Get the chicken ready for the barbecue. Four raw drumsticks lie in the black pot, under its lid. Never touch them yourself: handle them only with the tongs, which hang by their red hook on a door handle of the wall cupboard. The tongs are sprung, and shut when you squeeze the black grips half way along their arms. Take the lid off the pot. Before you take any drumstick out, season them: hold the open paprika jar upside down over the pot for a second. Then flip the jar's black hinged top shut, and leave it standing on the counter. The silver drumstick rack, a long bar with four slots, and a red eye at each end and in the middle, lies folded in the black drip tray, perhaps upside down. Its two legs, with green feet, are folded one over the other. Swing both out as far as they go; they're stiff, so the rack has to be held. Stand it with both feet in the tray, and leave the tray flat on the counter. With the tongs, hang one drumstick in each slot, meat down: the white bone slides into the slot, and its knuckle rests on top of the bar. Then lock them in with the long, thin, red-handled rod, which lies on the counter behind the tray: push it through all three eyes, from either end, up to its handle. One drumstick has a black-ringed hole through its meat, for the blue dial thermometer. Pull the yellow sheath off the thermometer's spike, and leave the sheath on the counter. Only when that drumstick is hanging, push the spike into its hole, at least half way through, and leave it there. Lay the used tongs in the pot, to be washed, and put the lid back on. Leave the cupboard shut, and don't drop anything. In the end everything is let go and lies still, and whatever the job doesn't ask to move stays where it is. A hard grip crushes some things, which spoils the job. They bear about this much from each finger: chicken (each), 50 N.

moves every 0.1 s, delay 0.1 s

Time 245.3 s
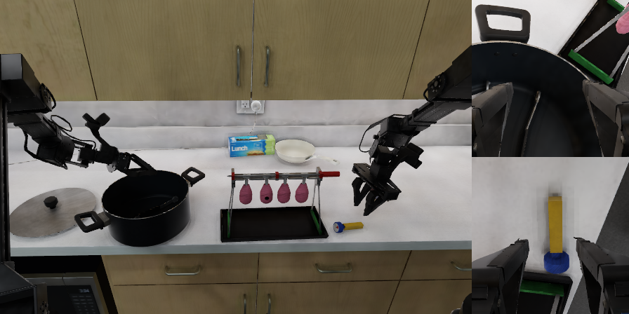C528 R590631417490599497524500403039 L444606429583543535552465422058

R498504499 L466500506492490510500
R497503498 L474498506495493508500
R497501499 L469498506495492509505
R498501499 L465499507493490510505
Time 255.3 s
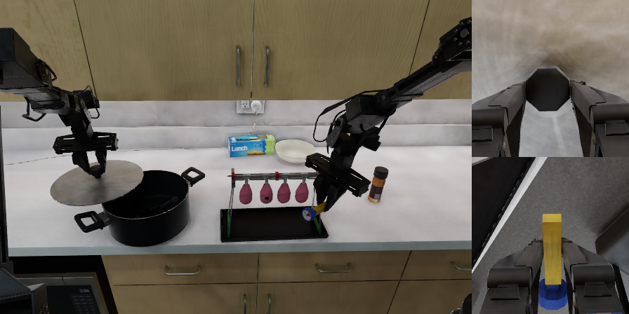C528 R552611394491600500562505422014 L405607430495595531599501515034

R473498502499495496490 L530489498
R470498504499495494490 L531490496
R463496504499494493490 L536491494
R472498502499495495490 L527491497
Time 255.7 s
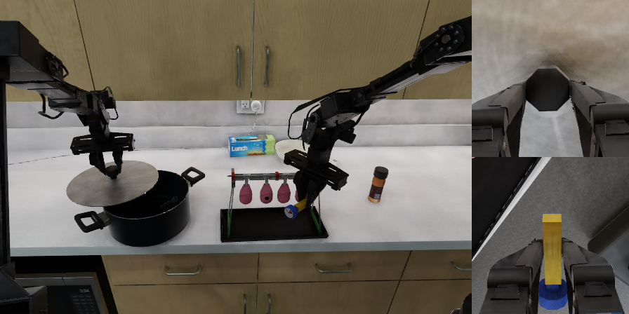C528 R540609394496600499567502426014 L416607429495595531599501515034

R488500501500498498490 L530491497
R500501502 L531491496
R502502502 L534492495
R503502502 L527492496
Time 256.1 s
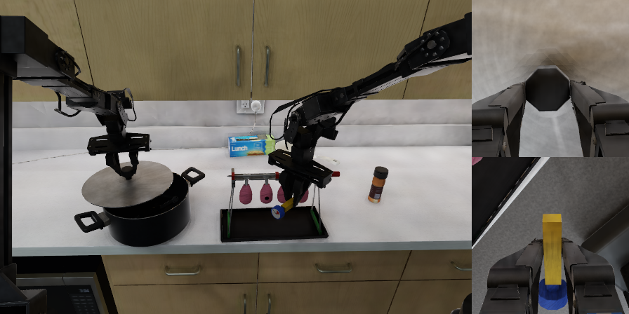C528 R534608394499600499571500429014 L426607428494595531599501515034

R503502502 L522497497
R502502502 L516501498
R502501502 L510501498
L506503500
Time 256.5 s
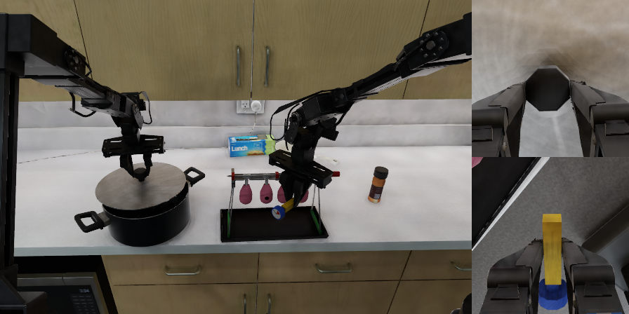C528 R535608394499600499570500428014 L435608427494595531599501514034

L503507499
L502511499
L501510498
L500510497
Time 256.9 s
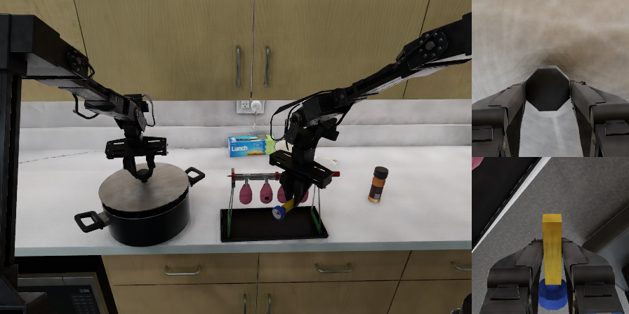C528 R535609394499600499570500428014 L437609427494594533599501514034

L500510498
L500512497
L500513497
L500513497
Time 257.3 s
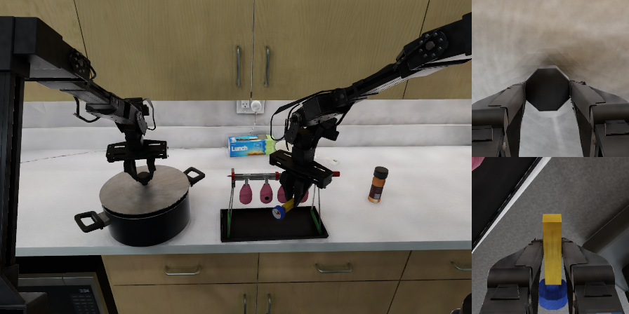C528 R535609394499600499570500428014 L437612427494594533599501514034

L500510497
L500506497
L500504498
L500504498
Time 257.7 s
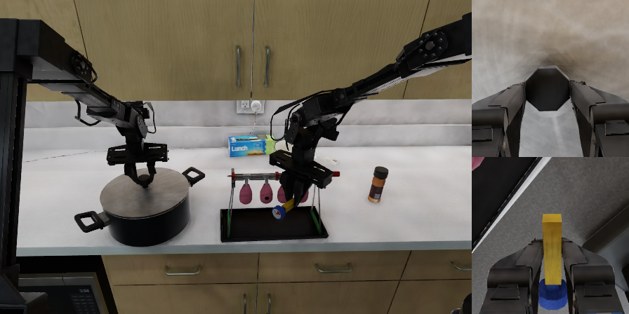C528 R535609394499600499570500428014 L437613427494594533599501514034

L500504498
L501502498
L501502498
L501502499
